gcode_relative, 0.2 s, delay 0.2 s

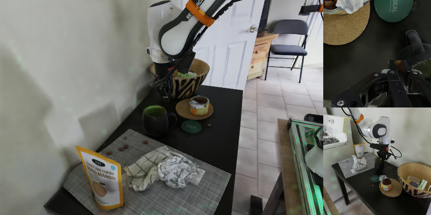R 567 -52 135, -1 -7 -100, -10 99 -7, 14. Camera 296 565 531, 36 -75 -55, -91 -41 -4

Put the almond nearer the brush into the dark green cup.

G91 G1 X8.5 Y11.8 Z1.5 A0.7 B-0.6 C-1.5 S0.2
